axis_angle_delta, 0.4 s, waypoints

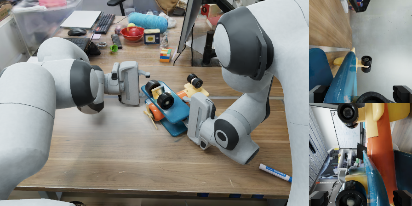R 562 -75 109, 75 66 -1, -1 -1 -100, 78. L 714 67 108, -1 -100 0, 1 0 100, 78. Camera -151 19 736, 77 2 -64, 2 -100 0

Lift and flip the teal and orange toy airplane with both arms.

right position: 0.0 0.0 0.1; rotation: -0.69 0.73 0.05 0.1; gripper: 1.6
left position: -0.1 0.1 0.1; rotation: 0.39 -0.92 -0.09 0.2; gripper: 1.7
